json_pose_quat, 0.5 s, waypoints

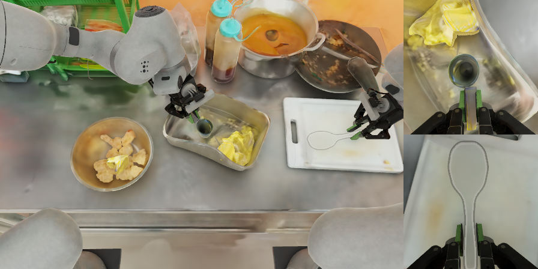R 407 -495 33, -10 42 -90, 98 19 -2, 23. L 441 10 80, -24 -27 -93, -61 79 -7, 16. Camera -15 -2 855, 45 -2 -89, -1 -100 1
{"right": {"position": [0.407, -0.495, 0.033], "rotation": [0.178, -0.621, -0.752, -0.133], "gripper": 0.023}, "left": {"position": [0.441, 0.010, 0.080], "rotation": [0.159, 0.309, -0.933, 0.090], "gripper": 0.016}}

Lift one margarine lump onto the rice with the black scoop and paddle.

{"right": {"position": [0.412, -0.506, 0.036], "rotation": [0.162, -0.627, -0.750, -0.136], "gripper": 0.000}, "left": {"position": [0.443, 0.011, 0.068], "rotation": [0.179, 0.321, -0.926, 0.088], "gripper": 0.000}}
